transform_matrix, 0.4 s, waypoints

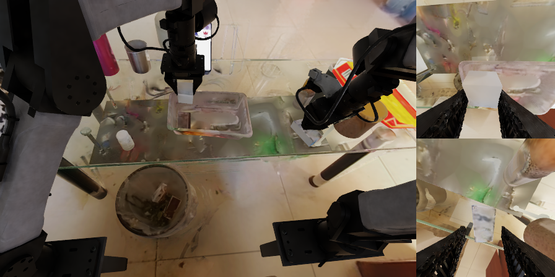R 274 -339 57, 22 9 -97, 34 -94 -1, 60. L 383 5 83, -1 1 -100, -7 -100 -1, 45. Camera -23 -9 458, 54 -8 -84, -8 -100 4
right matrix: 0.915 0.340 0.219 0.274 0.328 -0.940 0.090 -0.339 0.236 -0.010 -0.972 0.057; gripper: 0.060
left matrix: 0.997 -0.074 -0.005 0.383 -0.074 -0.997 0.013 0.005 -0.006 -0.013 -1.000 0.083; gripper: 0.045

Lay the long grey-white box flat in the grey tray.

right matrix: 0.913 0.340 0.224 0.274 0.328 -0.940 0.091 -0.340 0.242 -0.010 -0.970 0.025; gripper: 0.061
left matrix: 0.999 -0.051 0.009 0.384 -0.051 -0.999 0.000 -0.002 0.009 0.000 -1.000 0.049; gripper: 0.035
